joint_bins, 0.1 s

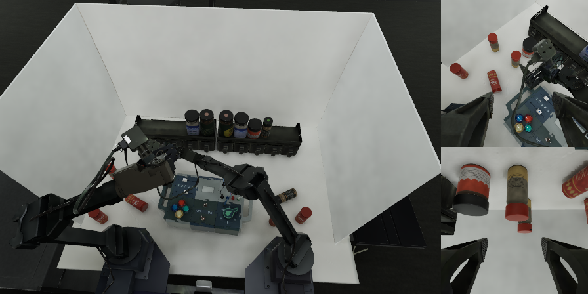R joints 51 44 -18 58 28 -78, 345 276 157, 10 80 -59, -99 11 -2, 65. L joints -71 -24 11 45 116 -99, 184 187 449, 50 47 -73, 69 -72 0, 66. Camera -161 -48 1096, 54 3 -84, 5 -100 0

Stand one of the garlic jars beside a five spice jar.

129 132 124 128 127 130 254 128 128 128 128 128 128 255
